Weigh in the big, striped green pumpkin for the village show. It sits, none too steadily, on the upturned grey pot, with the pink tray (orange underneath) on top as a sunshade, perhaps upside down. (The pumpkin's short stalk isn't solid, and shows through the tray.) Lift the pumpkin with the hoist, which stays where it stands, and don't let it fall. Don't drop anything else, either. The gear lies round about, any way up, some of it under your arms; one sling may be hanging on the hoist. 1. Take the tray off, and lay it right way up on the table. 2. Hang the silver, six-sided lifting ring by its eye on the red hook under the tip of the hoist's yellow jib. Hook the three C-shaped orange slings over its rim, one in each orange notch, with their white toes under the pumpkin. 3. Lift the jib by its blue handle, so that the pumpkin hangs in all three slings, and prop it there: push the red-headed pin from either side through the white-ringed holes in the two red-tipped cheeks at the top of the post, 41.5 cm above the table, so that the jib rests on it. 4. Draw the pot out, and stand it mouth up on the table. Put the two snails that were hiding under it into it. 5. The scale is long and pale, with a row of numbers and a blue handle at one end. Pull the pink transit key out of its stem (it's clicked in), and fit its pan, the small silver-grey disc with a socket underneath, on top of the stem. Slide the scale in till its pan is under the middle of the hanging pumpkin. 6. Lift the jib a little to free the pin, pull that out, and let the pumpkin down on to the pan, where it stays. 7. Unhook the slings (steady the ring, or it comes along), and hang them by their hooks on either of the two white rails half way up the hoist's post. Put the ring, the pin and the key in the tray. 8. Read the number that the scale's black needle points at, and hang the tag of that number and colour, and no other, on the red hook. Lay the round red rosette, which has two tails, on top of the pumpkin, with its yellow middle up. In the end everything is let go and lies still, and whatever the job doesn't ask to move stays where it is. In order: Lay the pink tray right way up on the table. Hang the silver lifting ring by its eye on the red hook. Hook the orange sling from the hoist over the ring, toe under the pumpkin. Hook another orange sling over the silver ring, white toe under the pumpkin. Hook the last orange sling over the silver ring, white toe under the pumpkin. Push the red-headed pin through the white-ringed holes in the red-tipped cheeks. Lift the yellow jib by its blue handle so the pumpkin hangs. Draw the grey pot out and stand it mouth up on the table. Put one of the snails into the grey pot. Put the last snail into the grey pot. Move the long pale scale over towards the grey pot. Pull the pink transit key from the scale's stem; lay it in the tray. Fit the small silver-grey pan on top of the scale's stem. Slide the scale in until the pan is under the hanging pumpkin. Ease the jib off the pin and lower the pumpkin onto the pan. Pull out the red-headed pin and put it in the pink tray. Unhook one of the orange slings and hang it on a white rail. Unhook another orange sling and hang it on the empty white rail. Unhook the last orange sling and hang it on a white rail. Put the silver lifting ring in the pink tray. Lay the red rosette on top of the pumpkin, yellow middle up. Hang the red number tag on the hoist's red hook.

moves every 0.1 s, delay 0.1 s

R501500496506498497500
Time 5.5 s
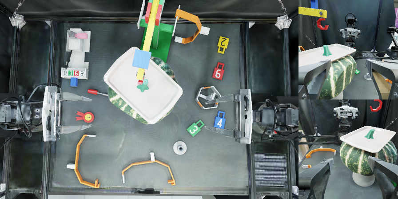C584 R539641253400504503503499600063 L459638255600499501499501600063

R501499492512496493500
R502500494520496488489
R502499496526497485489
R500498504526498484484
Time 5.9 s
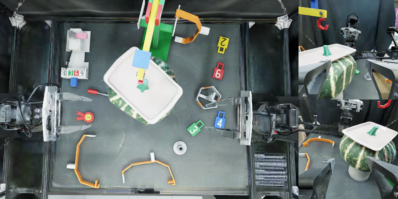C584 R540643251401513501499486599058 L459638255600499501499501600063

R499495507521503489489
R497494512525506488494
R493492516532510485488
R488487520540512482488
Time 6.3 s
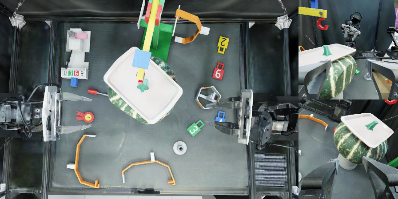C584 R541645254405530506494463593042 L459638255600499501499501600063

R481487515542513483489
R477492507539513484495
R475494496538513486500
R474492489538512489500
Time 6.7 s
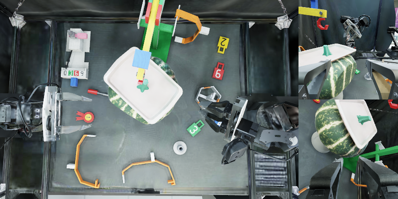C584 R535645258419543540490423563027 L459638255600499501499501600063

R473492482537510493500
R473492478535508495500
R475494490524505498500
R476496502514503500500
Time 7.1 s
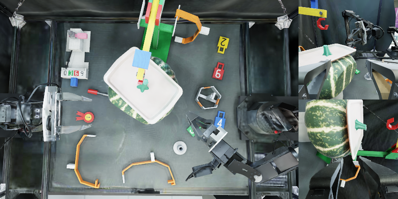C584 R526645252430530565483405526027 L459638255600499501499501600063

R484494507507502502500
R492492506503501503500
R497491502
R498491501
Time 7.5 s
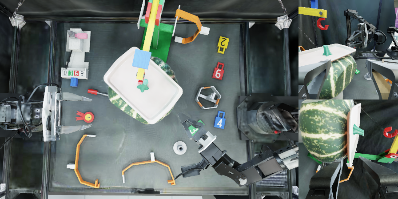C584 R521646253431525568482403517027 L459638255600499501499501600063

R499492502
R499492502
R499492502
R499492502
R499491501499501503500
R499493501
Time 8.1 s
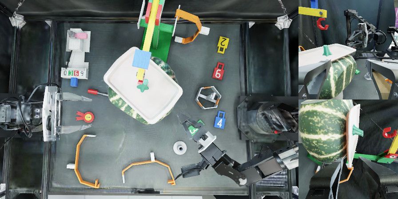C584 R521646253431524568483403516027 L459638255600499501499501600063

R500494502
R500495501
R500495502
R500495501
R500495501
R500495501
R500496501
R500496501
R501496501
R501497501
R500497501
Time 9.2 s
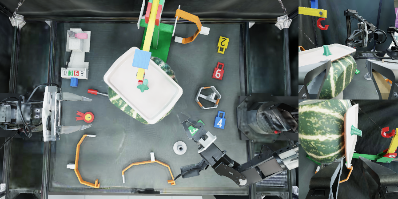C584 R521645253431523568484403517027 L459638255600499501499501600063

R500497501
R501497501
R500497500
R500497501
R500497501
R492499504498499499500
R484502508496498497500
R482504512497499497500
R482505514
R486505511
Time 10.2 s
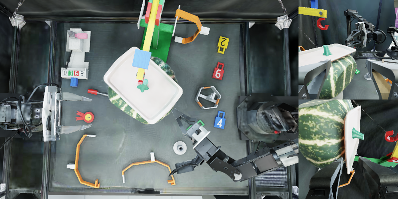C584 R517646256431527567482404520027 L459638255600499501499501600063

R489502509
R493500504500499501473
R496499501500499501473
R498499500500500500487
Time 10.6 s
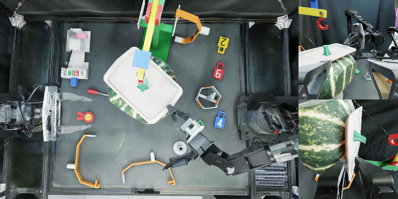C584 R513647259431528567481404520008 L459638255600499501499501600063

hold
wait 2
R501489500
R501480501500500501497
R501473501
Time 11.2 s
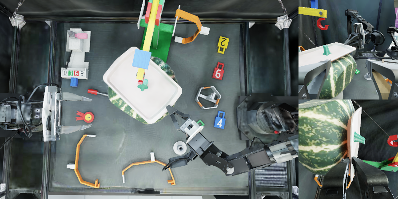C584 R513646259431528567480404519004 L459638255600499501499501600063

R501469501
R501479501
R501490501
R501495501
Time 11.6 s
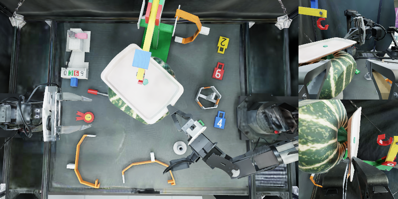C584 R513640259431528567480404519004 L459638255600499501499501600063

R501495501
R501495501
R501495501
R501496501
R501495501
R501496500
R501498500
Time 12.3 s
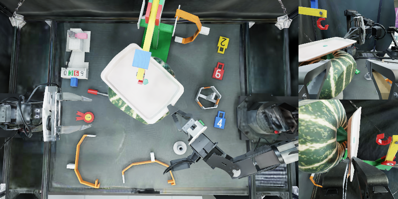C584 R513639259431528567481404520004 L459638255600499501499501600063

R500498500
R500498500
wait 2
R502498485500499499497
R505496471
R508497452
R509500440501497499497
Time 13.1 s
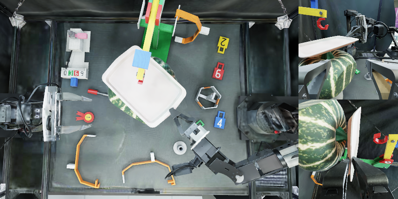C584 R514637257431527567482404521004 L459638255600499501499501600063

R512503437504495499497
R514505437507492499497
R519509436511489499497
R522511434515486499497
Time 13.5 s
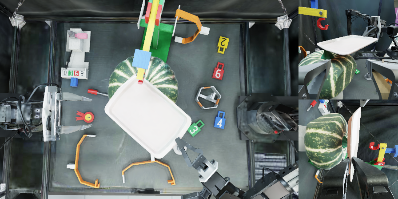C584 R518637233426524563480403514004 L459638255600499501499501600063

R529513432517484501497
R535514431517484503497
R545520439510496504497
R553525448504508505497
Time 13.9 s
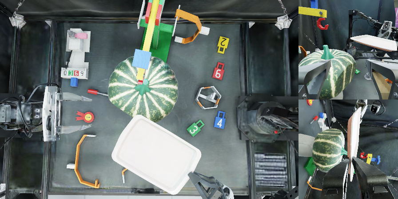C584 R528640210416513553482402495004 L459638255600499501499501600063

R559537467496523502497
R562547481491532499497
R560555489489536497497
R558558490490536495497
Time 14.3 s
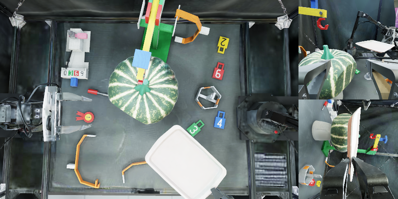C584 R548654198433515573485401507003 L459638255600499501499501600063

R554561486490535495497
R551563483489534495497
R533541488493522496497
R517518495498510497497
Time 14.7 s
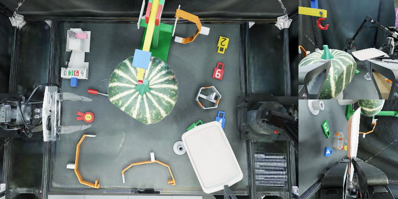C584 R565674192468529590489404527003 L459638255600499501499501600063

R506504500500503499497
R503501502
R502500501
R502500501
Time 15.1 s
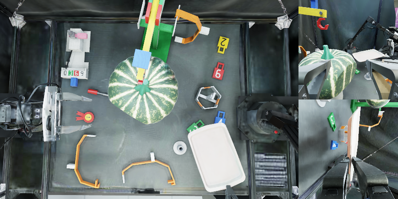C584 R567677191473531591489405529003 L459638255600499501499501600063

R502500501
R502501502
R502500502
R502500502
hold
R502500502
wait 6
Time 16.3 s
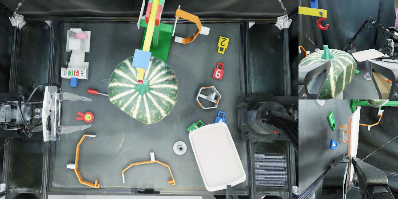C584 R568677192473530591489405529003 L459638255600499501499501600063

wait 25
R501500510499501500497
R501501520
R504500516492504499497
R505499510487508499497
R507499502484510498497
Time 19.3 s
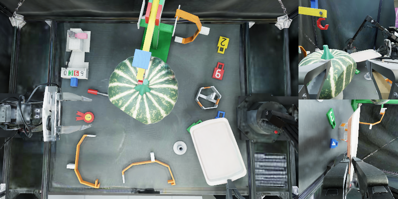C584 R569678196476534591489406532003 L459638255600499501499501600063

R508499498483511498497
R510501492479513498497
R512503487476514498497
R511505484477513498497
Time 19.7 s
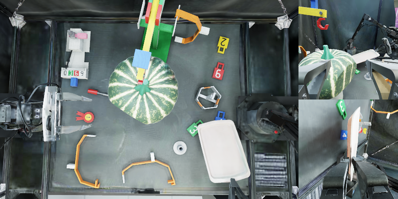C584 R573679196489552585493415551003 L459638255600499501499501600063

R509506483479512498497
R505510488487508498497
R503513494494504498497
R501514495496502499514
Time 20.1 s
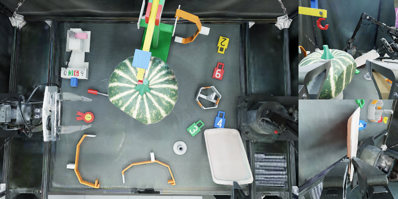C584 R576682192500567575498425567003 L459638255600499501499501600063

R501516495496501500512
R500519492496500500511
R500521489496500500500
R501523488497500499500
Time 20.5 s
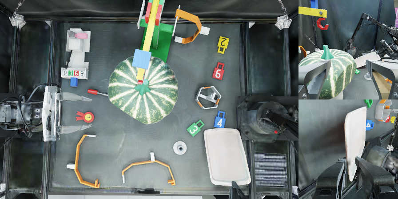C584 R576688190500571571499429571016 L459638255600499501499501600063

R501523488497500499500
R501523489497500500505
R501524489496500500505
R502523491496500500500
